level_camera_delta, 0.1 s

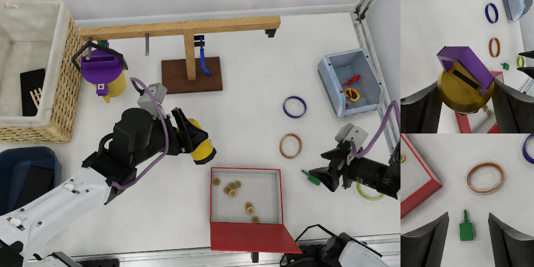R 295 733 177, -67 55 51, 64 7 76, 50. L -24 679 237, 65 47 60, 70 -68 -23, 58. Camera 811, -1 94 33, 100 1 0

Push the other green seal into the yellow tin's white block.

R525512462498490491501 L492491488513501514458
